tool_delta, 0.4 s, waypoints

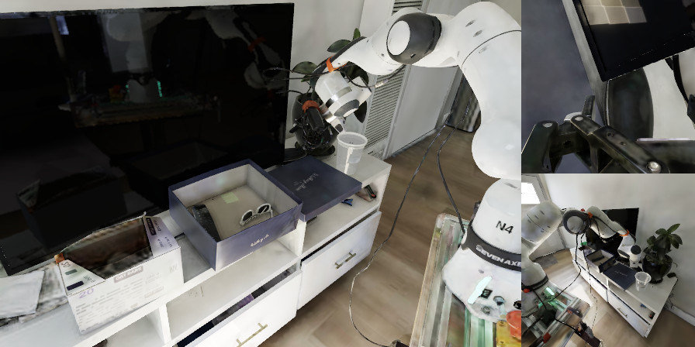R 160 600 1214, -62 75 21, -29 -47 83, 85. Camera 918, 2 53 85, 100 -5 0

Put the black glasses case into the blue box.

R476504572505495508499
